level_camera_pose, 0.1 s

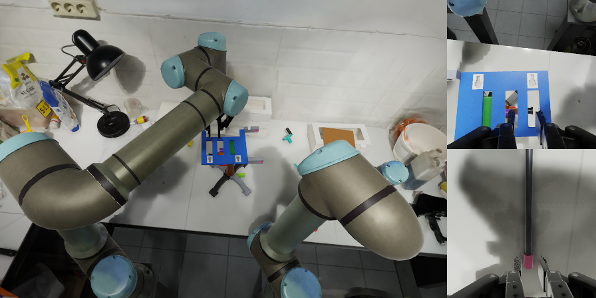R 548 1010 477, 0 97 26, -100 -2 8, 24. L -19 718 548, 1 97 -25, -100 0 -3, 27. Camera 1053, 1 83 56, 100 -2 0
R637752369500597526400498508024 L495679387501597475400500497027

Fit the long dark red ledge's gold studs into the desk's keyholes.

R637745369500597526400498508035 L495679387501597475400500497028
